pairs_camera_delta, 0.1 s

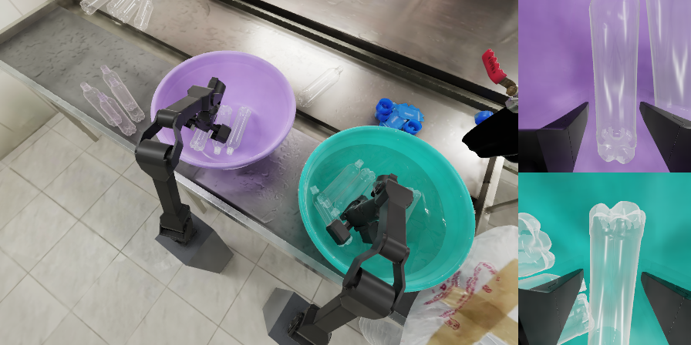R 244 164 786, -38 42 83, -72 43 -54, 66. L -214 -148 925, -31 24 92, 89 40 20, 60. Camera 840, 1 -41 -91

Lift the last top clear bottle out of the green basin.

R: position x=-1 y=+2 z=+3 rotation rx=-0.1 ry=-0.1 rz=+0.0 grip=+1 | L: position x=+0 y=+0 z=+0 grip=-1
